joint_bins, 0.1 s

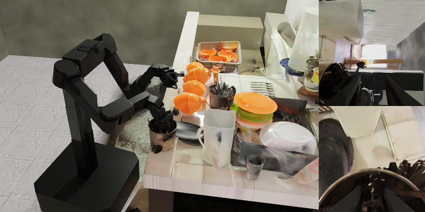R joints -71 25 87 -94 -82 -73 45, 556 -116 116, 57 -4 -82, -7 -100 0, 27. L joints 32 1 -2 113 90 55 -42, 520 66 290, 72 -69 0, 0 0 100, 39. Camera 965 -1397 1189, -29 77 -56, 94 35 0

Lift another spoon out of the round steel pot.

129 128 128 130 128 129 127 71 128 128 128 128 128 128 128 102
